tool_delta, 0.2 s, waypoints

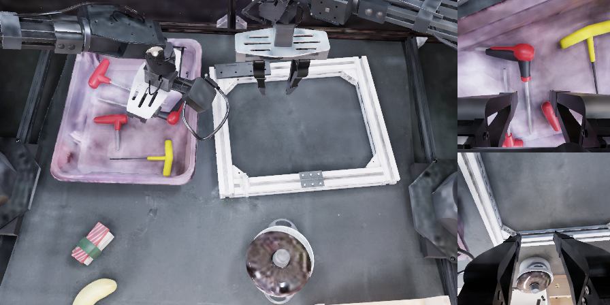R 87 621 400, 2 99 -15, 100 -1 3, 36. L -155 702 415, -14 99 5, -34 0 -94, 36. Camera 778, 0 92 40, 100 0 0

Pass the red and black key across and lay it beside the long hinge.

R522511494502498505499 L501487502501502498499
